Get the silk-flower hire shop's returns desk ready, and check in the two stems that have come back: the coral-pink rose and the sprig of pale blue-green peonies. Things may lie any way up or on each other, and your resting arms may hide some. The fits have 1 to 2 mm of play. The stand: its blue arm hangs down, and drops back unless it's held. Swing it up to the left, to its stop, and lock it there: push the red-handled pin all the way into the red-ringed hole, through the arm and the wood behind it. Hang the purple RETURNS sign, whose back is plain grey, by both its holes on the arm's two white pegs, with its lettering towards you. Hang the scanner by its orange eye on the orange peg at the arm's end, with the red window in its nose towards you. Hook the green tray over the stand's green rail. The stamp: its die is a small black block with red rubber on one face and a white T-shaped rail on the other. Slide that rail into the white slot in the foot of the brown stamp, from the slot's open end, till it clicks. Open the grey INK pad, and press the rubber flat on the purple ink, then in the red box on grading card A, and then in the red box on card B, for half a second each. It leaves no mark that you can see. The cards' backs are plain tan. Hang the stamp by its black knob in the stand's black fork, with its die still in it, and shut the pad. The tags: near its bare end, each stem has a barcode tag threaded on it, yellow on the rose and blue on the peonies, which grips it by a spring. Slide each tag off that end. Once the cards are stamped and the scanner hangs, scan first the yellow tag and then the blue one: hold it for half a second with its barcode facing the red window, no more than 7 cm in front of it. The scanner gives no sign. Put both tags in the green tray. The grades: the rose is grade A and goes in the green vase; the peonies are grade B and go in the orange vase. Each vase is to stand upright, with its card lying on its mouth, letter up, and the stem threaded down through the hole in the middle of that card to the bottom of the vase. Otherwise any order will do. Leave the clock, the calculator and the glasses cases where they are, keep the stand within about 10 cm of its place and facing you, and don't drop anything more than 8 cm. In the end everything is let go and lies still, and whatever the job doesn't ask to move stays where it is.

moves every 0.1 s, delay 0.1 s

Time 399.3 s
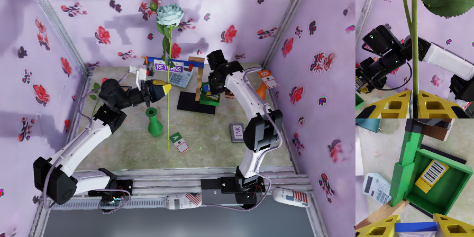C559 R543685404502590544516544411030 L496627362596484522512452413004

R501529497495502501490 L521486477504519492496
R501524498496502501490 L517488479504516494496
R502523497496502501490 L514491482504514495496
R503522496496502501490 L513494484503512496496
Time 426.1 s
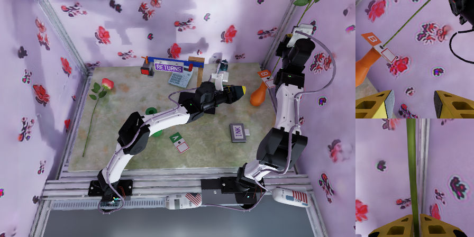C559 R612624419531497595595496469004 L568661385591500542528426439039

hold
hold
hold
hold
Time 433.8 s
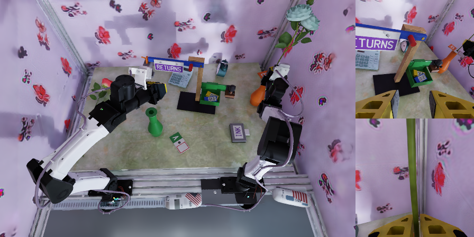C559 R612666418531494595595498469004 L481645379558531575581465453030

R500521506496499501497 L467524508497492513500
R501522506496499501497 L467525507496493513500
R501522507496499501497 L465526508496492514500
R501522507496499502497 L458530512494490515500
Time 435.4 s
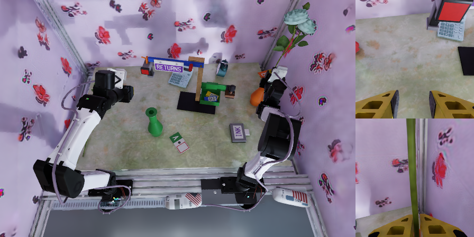C559 R612672419531498595595498469004 L439669391513564576599498486030

L463515492491494511500
L464516489490495511500
L462516487489495510500
L456519485488494511500
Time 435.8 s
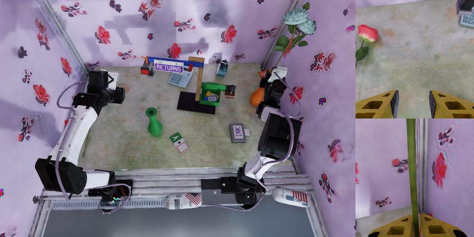C559 R612672419531498595595498469004 L427673391502571571600505492030

L464516486490495509500
L467518487487496509500
L464520489485496509500
L462520490484495508500
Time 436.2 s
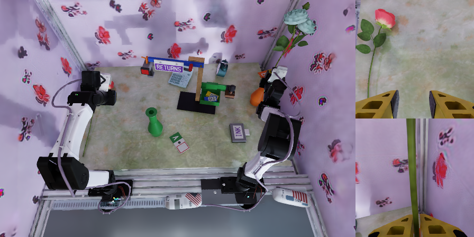C559 R612672419530498595595498470004 L416678390492577563599512497030

L462523493481495507500
L465525496479496506500
L471522496481497505500
L471525493479498504500
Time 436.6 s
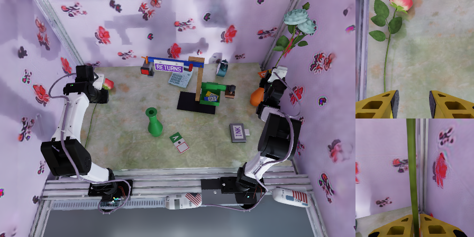C559 R612672419530498595595498470004 L404685393485586549599517501030

L469526491477498503500
L471523492479498502500
L470528488478498501500
L471530484477498500500
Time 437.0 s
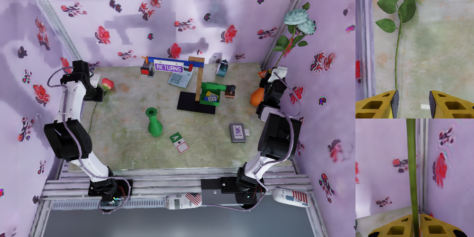C559 R612672419530498595595498470004 L395693396483593533598518501030

L473528484478498500500
L473531483477498499500
L476532480478499499500
L478530479479499498500
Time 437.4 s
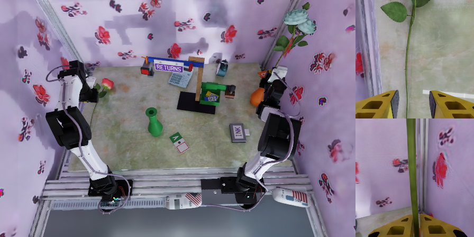C559 R612672419530498595595498470004 L385702398483597518598517501030

L484528479482499498500
L490523482486500499500
L495519483489501499500
L496516484490501499500
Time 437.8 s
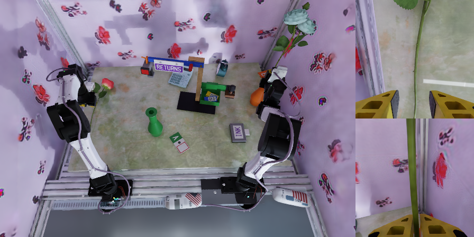C559 R612672419530498595595498470004 L380711397484598508599516501030

L496515485491500499500
L496514485492500499500
L497512487493500500500
L497511488494500500500
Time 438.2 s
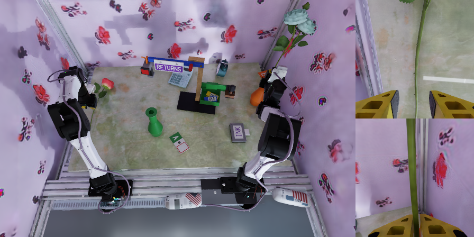C559 R612672419530498595595498470004 L379714397485599505599515500030

L498514488494500500500
L498516488494500500500
L498514487494500500500
L499513486494500500500
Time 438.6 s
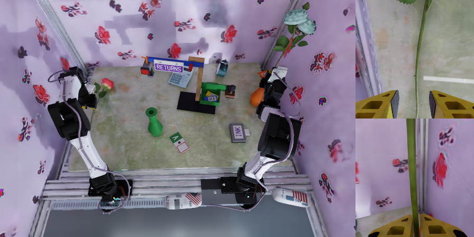C559 R612672419530498595595498470004 L379715397485599505599515500030

L499512485493500500500
L499511484493500500500
L499511484493500499500
L500510484493500499500
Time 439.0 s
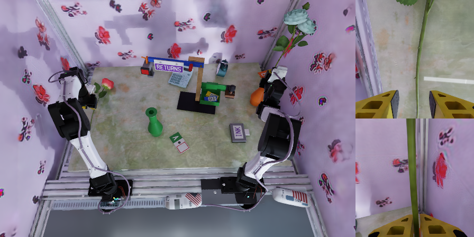C559 R612672419530498595595498470004 L379716397484599505599516500030

L500508486494500499500
L500505491496500500500
L501503494
L501501496
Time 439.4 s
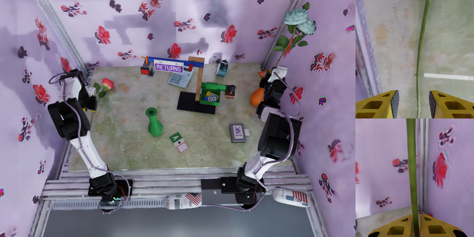C559 R612672419530498595595498470004 L378718395484599502599516499030

L501500497
L501499499
hold
hold
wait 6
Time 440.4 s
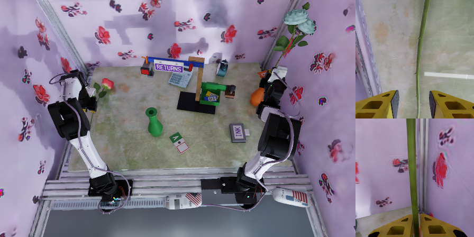C559 R612672419530498595595498470004 L379718394484599501599516499030

hold
hold
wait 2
R500500500500500500540 L500502501
R500500500500500500540 L500505501501501499500
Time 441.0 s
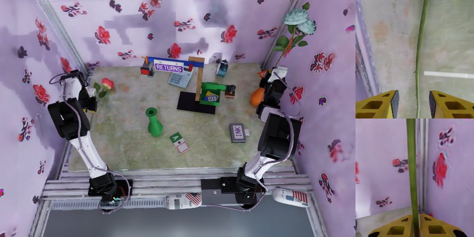C559 R612672419530498595595498470018 L379718394484599500599516499030

R500500500500501500540 L500512501501501498500
R500500500500500500517 L500519502502502497500
R501501500500501501509 L499525503503502497500
L497528507504502497500
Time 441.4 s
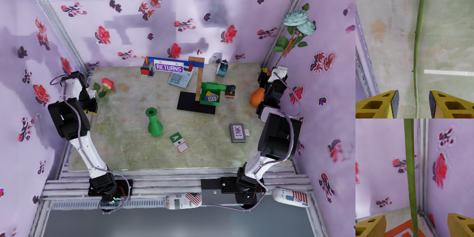C559 R612671419530498595595498470059 L379721392485599498599515498030

L496526510505501498500
L497525512505501498500
L498519511505501499500
L499514511506501499500
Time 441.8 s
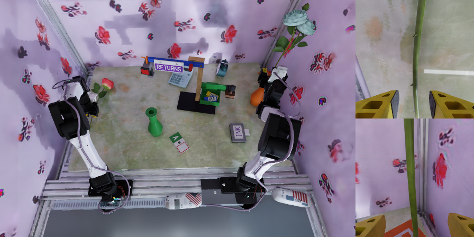C559 R612671419530498595595498470059 L378728392486599497599514497030

R500499496 L499509509505501499500
R498498492 L499507509505500498500
R495495482 L499505509505500498500
R492488473 L500505508504500498500
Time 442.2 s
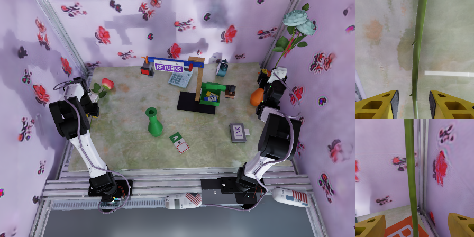C559 R612674418530500595595498470059 L378729392486599498599514497030

R490478465 L500505508504500498500
R488474463 L500505508504500498500
R479481467499498501522 L500504506504500499500
R471490472496496503522 L500503504
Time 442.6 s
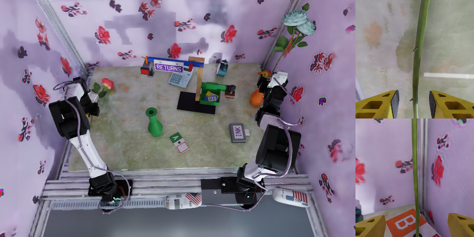C559 R608667407530495595595498470069 L378730394487599501599513497030

R464499479493493505511 L501502502
R456505485492491507500
R457510489491492508500
R458512488490492508500
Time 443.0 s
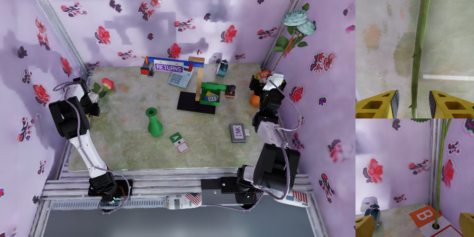C559 R595663402521498598598499479080 L378731394487599502599513497030

R459512485490493508500
R459511483490493507500
R473510486492496506500
R475511484491496506500
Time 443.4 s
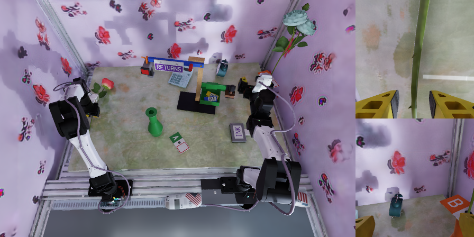C559 R580664399511504599599503489080 L378731394487599502599513497030

R473513481490495506500
R462512477490492506500
R473510481492495505500
R476514481491495504500
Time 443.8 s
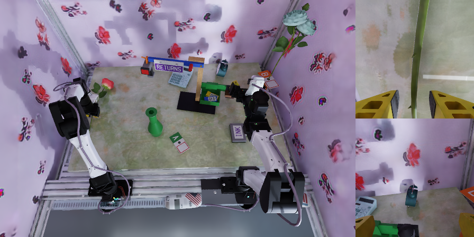C559 R570664394502509600600506498080 L378731394487599502599513497030

R474518479489495504500
R466519475488493504500
R464520477488492504500
R466526480486493503500
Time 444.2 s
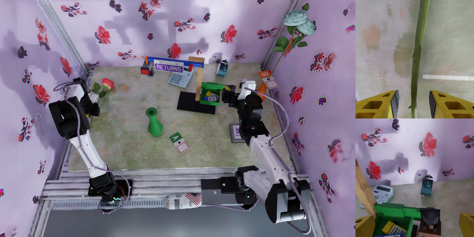C559 R559667388492516598599509507080 L378731394487599502599513497030

R467531483484493502500
R467534484483493501500
R469534486483494501500
R469534487483494500500
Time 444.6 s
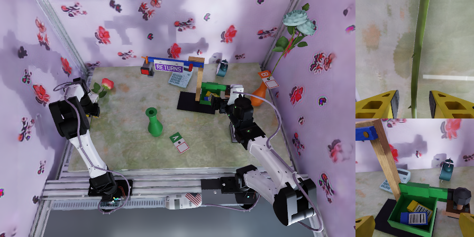C559 R546675384480528594598511517080 L378731394487599502599513497030

R479526491487497500500
R479523489488497499500
R477521487488496498500
R470525483486494498500
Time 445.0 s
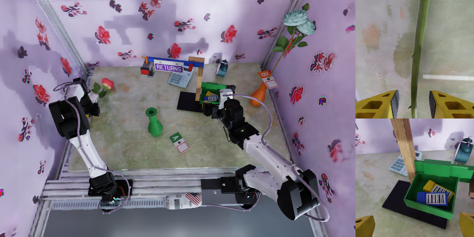C559 R537684381474539588597512523080 L378731394487599502599513497030

R479518487489497498500
R480515486490497497500
R479513484490497497500
R473516480489495496500
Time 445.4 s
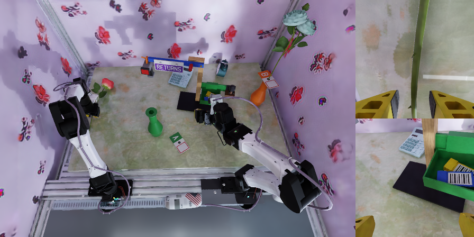C559 R528692376468550581595512530080 L378731394487599502599513497030

R481511485491497497500
R483512483491497496500
R482513480491497495500
R476516475490495493500
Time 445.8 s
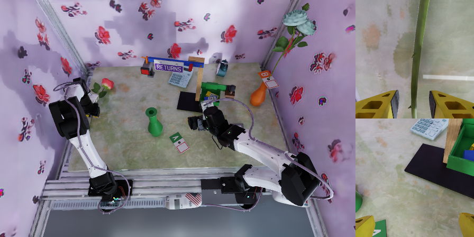C559 R520698369464558573593511536080 L378731394487599502599513497030

R484512481492497494500
R487512480493498493500
R487513477493497493500
R482516471492495491500
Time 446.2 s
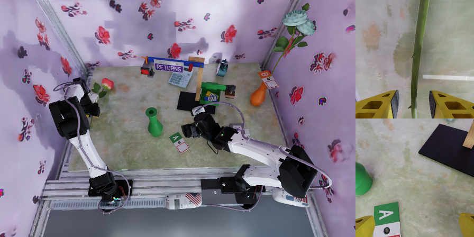C559 R513704361462565566590508543080 L378731394487599502599513497030

R488512479493497492500
R491513478494498492500
R492514477494498491500
R490516474494496490500
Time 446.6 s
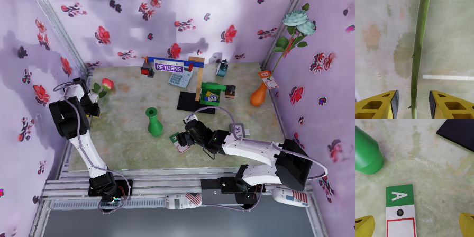C559 R507710353462572558586505550080 L378731394487599502599513497030

R494513481495498491500
R497512488497500493500
R499511493498501495500
R498511495499501495500
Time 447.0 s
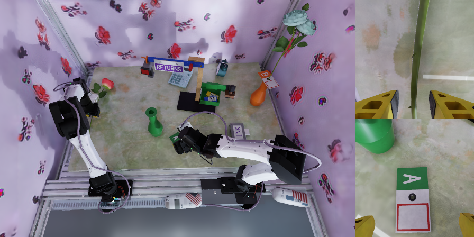C559 R504716347464577553584502554080 L378731394487599502599513497030

R498511496499501496500
R498509497500502497500
R499506498
R500506500
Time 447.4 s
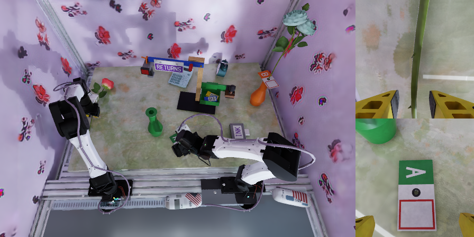C559 R503719346466579552583500555080 L378731394487599502599513497030

R501507501
R502510501
R503511501500502498500
R504509500500502497500
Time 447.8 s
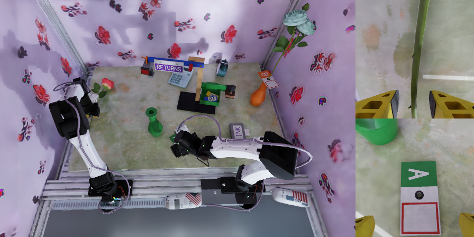C559 R501721346465578552584501555080 L378731394487599502599513497030

R504506500
R504504500
R505503500
R505503500
